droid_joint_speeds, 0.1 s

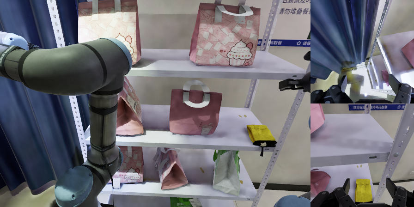R joints -60 -34 -131 -52 65 17, 367 -408 693, 84 -1 -54, -1 -100 1, 78. L joints -14 -80 -97 -88 55 80, 389 681 646, 58 -8 -81, -11 -99 2, 88. Camera -349 10 966, 87 14 -47, 16 -99 0

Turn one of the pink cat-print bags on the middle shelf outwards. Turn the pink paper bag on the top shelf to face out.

[-0.15, -0.07, 0.14, -0.06, 0.09, -0.08, 0.11, 0.08, 0.04, -0.17, -0.08, -0.29, 0.34, 0.14]
